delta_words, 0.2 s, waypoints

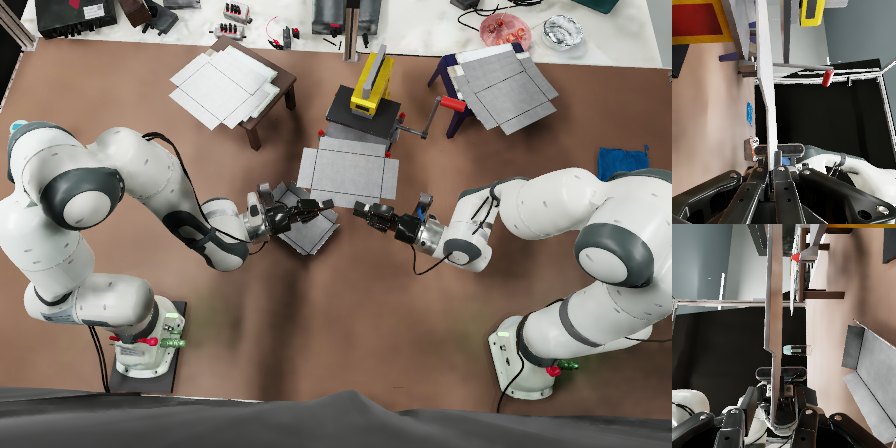R 78 1081 441, -92 1 40, 1 100 0, 39. L -2 1082 456, 95 -3 32, -2 -100 -3, 3. Camera 1286, 2 94 35, 100 -2 0

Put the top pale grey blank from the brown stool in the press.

R left 1 down 2 away 8 cw 1 tipleft 1 close 34 L right 2 away 1 cw 1 close 3
